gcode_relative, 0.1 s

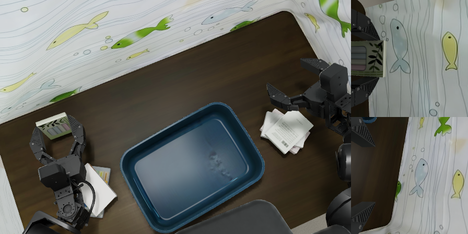R 382 -347 142, 79 20 -58, 26 -97 1, 108. L 478 250 116, 97 2 -26, 0 -100 -5, 76. Camera 161 37 1032, 23 -9 -97, -37 -93 0

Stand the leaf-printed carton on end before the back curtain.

T2 G91 G1 X2.7 Y-1.6 Z-3.3 A-0.5 B-0.8 C-0.2 S66.2
